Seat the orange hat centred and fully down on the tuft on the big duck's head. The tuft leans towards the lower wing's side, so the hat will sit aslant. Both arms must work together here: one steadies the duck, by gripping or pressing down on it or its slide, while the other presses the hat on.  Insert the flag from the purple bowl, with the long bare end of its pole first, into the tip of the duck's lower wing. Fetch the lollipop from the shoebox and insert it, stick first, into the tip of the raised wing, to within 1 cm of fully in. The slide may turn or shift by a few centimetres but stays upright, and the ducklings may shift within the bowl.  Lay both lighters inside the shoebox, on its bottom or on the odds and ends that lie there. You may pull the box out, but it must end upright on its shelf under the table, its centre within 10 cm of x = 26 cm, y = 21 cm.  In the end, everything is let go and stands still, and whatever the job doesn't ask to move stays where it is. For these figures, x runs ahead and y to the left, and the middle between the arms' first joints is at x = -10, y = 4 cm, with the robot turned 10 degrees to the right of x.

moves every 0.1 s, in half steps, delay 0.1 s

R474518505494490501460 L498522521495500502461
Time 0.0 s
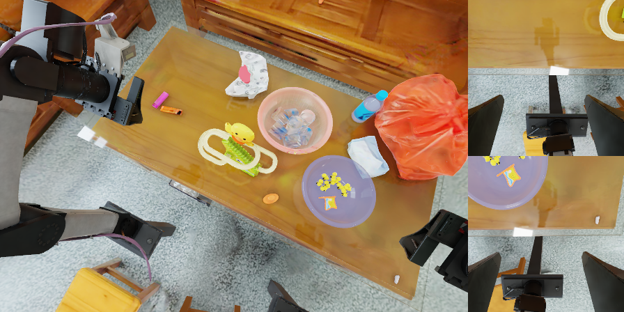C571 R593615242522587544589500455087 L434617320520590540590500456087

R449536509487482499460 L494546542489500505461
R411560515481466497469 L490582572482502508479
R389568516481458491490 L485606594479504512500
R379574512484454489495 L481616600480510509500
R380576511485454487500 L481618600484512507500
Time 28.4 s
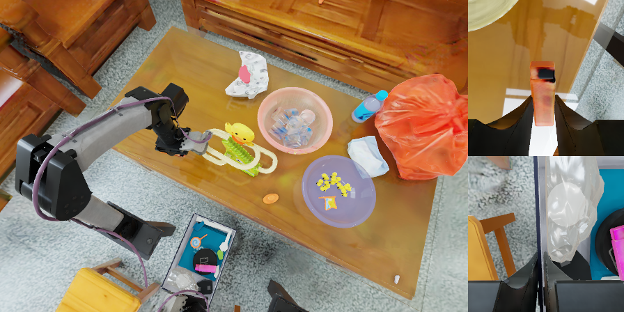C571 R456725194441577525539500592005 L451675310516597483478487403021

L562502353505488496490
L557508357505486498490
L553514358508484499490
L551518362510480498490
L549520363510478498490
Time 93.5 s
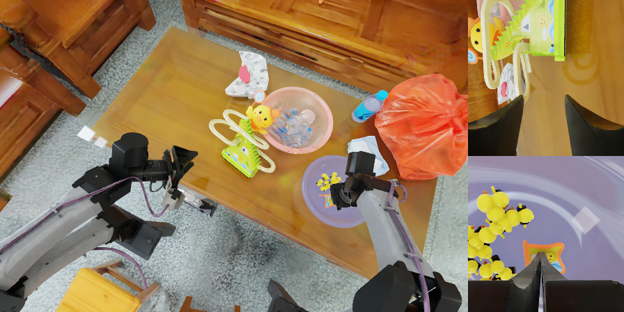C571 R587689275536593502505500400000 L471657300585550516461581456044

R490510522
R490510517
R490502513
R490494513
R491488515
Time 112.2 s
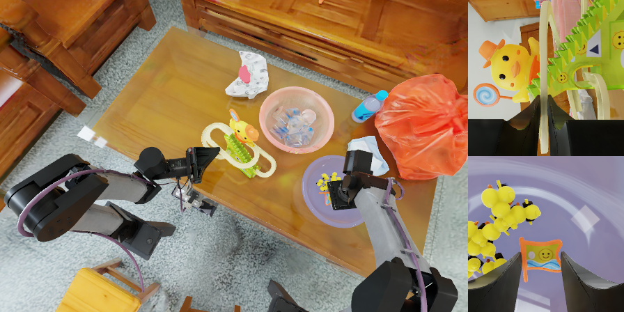C571 R585690276535593502507500400041 L489657307599506513493600503007

L506496504
L504496505
L503496503
L502496504
L501496502
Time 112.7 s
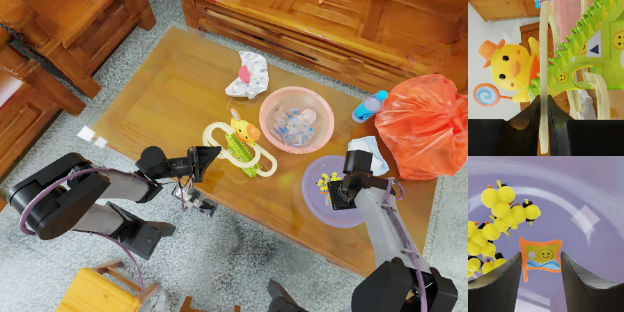C571 R585690276535593502507500400041 L490657307599506514493600503007

L501496502
L501496502
L501496502
L501496502
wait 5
R498490496 L500496500502498499538
R499478498 L500496500502498499538
R500444500 L500492500503500497525
R501408502 L502482495507502495500
R508364523509500496500 L492482492507504497500
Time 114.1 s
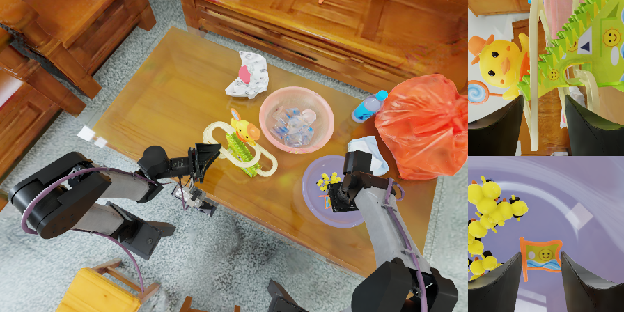C571 R584690271533594495506493400041 L489659308598509516491600499044

R515326548523500492500 L483484490507504497500
R505310561534496492500 L474482490507504497500
R491308563539492494500 L467482490507504497500
R461322574549480498500 L461480491507504497500
R437336585557472501500 L458484488507504497500
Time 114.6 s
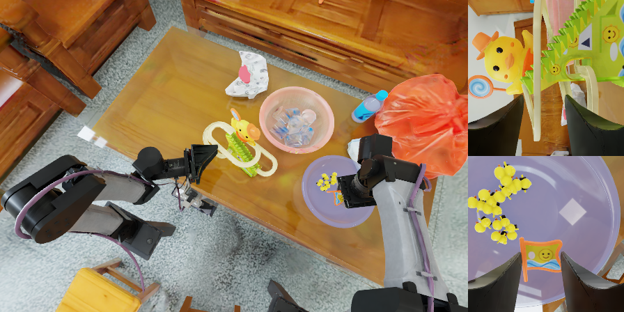C571 R583669273533594495508492401041 L487659307598508516492600499044

R414348588561464504500 L457484486508506499500
R405352592563460505500 L456482484507506501500
R401354592566458506500 L463476486509508505500
R399352588566458506500 L471470484512508508500
R397348585565456504500 L479464487515508509500
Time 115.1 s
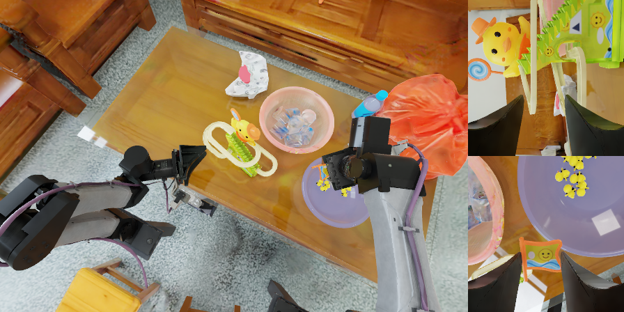C571 R565648292526591534531526408041 L477659306598514516487599493044

R398342580564456502500 L482454493518508507500
R400342575564456500500 L493436499507508501474
R402340570564458500500 L504420498495510493474
R421356550555466500500 L521410497469508485486
R443372534543472499500 L533410494445504478500
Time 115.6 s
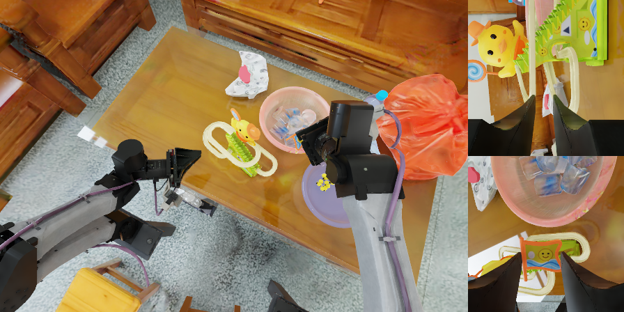C571 R544633310510574567552553433041 L474656304597522512480597484018

R472396515532482499500 L540414491423498479500
R486406508526490499500 L545422487409496481500
R492422501522494499500 L543424490406490485500
R494422501520496500500 L540428497403484488500
R496424500520496500500 L540436502403478493500
